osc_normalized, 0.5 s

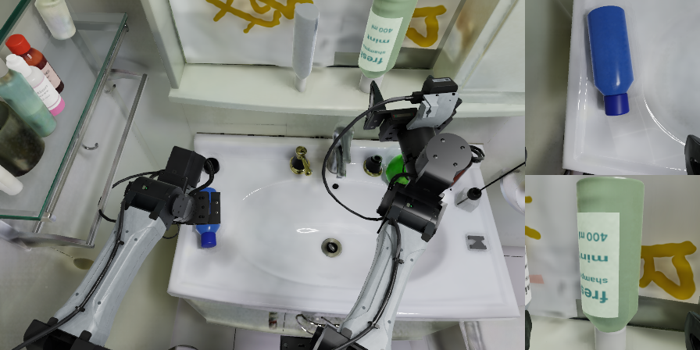R 374 -375 474, 98 -5 18, -5 -100 0, 97. L 328 53 212, 36 -1 -93, -12 -99 -3, 98. Camera -33 -81 940, 50 -5 -86, -15 -99 -4

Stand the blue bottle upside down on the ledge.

[0.000, 0.000, 0.000, 0.000, 0.000, 0.000, -1.00, 0.161, -0.071, -0.292, 0.042, 0.086, 0.078, -1.00]
